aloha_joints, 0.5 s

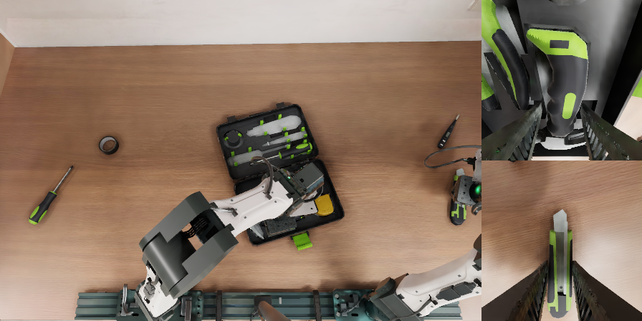R joints -47 110 63 -30 -7 -32, 268 -516 15, 23 -8 -97, -26 -96 1, 35. L joints -51 113 71 -47 -1 22, 210 -22 17, -1 1 -100, -97 -26 0, 54. Camera 38 45 886, 35 2 -93, 0 -100 -2
[-0.899, 1.968, 1.231, -0.827, -0.011, 0.388, 0.58, -0.821, 1.924, 1.105, -0.530, -0.127, -0.558, 0.37]

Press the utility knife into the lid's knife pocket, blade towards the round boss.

[-0.896, 1.962, 1.235, -0.833, -0.011, 0.385, 0.58, -0.821, 1.924, 1.105, -0.530, -0.125, -0.557, 0.00]
